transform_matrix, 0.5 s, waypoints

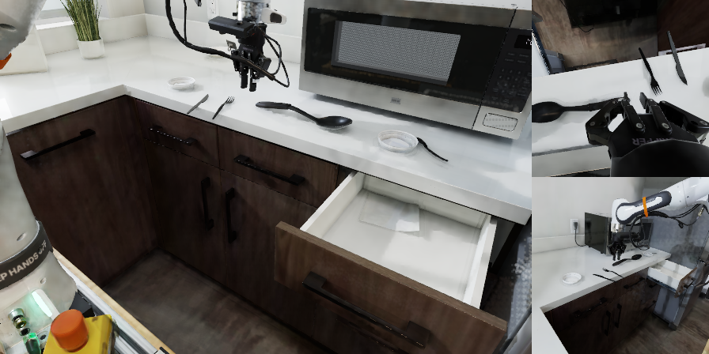R 693 134 69, -9 2 -100, 11 99 1, 32. Camera -54 -506 398, 67 51 -55, 62 -79 1
matrix: -0.990 0.110 -0.088 0.693 0.109 0.994 0.023 0.134 0.090 0.013 -0.996 0.069; gripper: 0.032

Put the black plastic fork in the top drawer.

matrix: -0.941 -0.339 -0.001 0.660 -0.339 0.941 0.002 0.189 0.001 0.002 -1.000 0.088
